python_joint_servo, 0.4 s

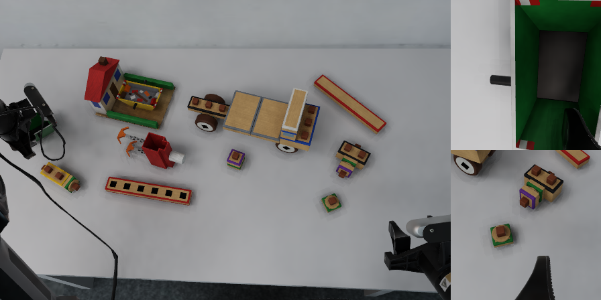R joints 8 22 -20 -1 42 1, 168 -277 169, 76 10 -64, 14 -99 1, 57. L joints 26 120 -86 1 48 78, 404 500 40, 17 11 -98, -79 -57 -20, 24. Camera 1 -6 849, 41 6 -91, 1 -100 -6
right.servo_j([0.148, 0.380, -0.347, -0.015, 0.742, 0.021])
right.gripper.move(0.057)
left.servo_j([0.455, 2.090, -1.501, 0.020, 0.842, 1.362])
left.gripper.move(0.024)

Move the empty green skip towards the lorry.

left.servo_j([0.454, 2.093, -1.492, 0.013, 0.831, 1.363])
left.gripper.move(0.022)
